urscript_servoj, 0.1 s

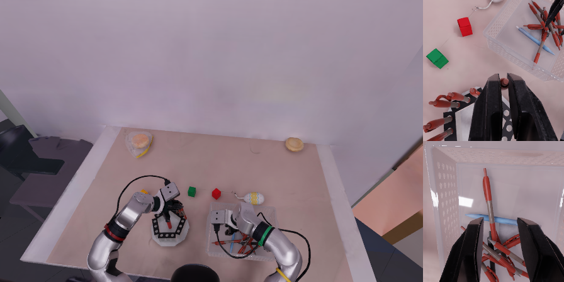R joints -109 -55 90 1 47 46 64, 306 -80 121, 2 27 -96, 100 0 2, 31. L joints -91 72 -51 6 -66 61 -48, 344 101 219, 35 -66 -67, -85 -52 7, 7. Camera -46 -31 991, 68 3 -73, 6 -100 1
servoj([-1.9041, -0.9684, 1.5770, 0.0215, 0.8234, 0.7984, 1.1101]) # right
rq_move(160) # right
servoj([-1.5952, 1.2547, -0.8900, 0.1022, -1.1572, 1.0688, -0.8325]) # left
rq_move(233) # left

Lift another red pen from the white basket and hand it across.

servoj([-1.8875, -0.9475, 1.6159, 0.0115, 0.7997, 0.8234, 1.0958]) # right
rq_move(159) # right
servoj([-1.6304, 1.2423, -0.9336, 0.1106, -1.0912, 1.0823, -0.8691]) # left
rq_move(255) # left
